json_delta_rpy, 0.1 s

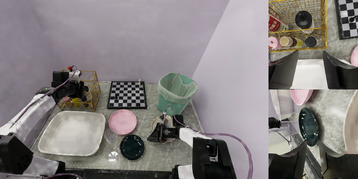R 207 -173 62, 23 83 -51, 16 -55 -82, 29. L 414 292 233, 79 -2 -61, -9 -99 -9, 57. Camera -99 -64 803, 70 0 -71, 3 -100 2

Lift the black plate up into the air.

{"right": {"position": {"x": 0.5, "y": -0.6, "z": 0.2}, "grip": 0.33}, "left": {"grip": 0.67}}
